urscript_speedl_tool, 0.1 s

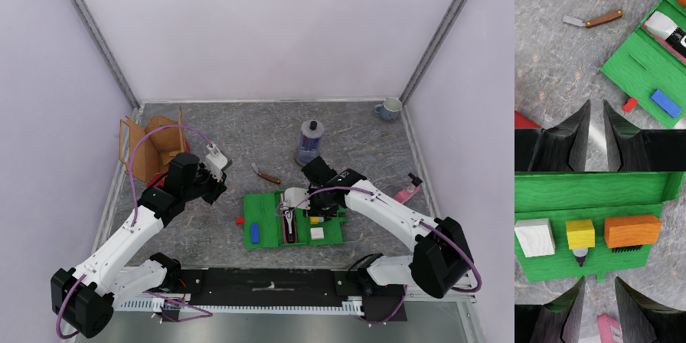R 178 871 361, -16 97 17, -1 -18 98, 31. L -132 791 404, 58 59 56, 70 0 -72, 13. Camera 970, -3 87 50, 100 4 0

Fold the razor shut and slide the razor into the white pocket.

speedl(in_tool([0.084, 0.091, -0.007, 0.01, 0.25, 0.33]), a=5) # right
rq_move(159) # right
speedl(in_tool([0.000, 0.000, 0.000, 0.00, 0.00, 0.00]), a=5) # left
rq_move(220) # left
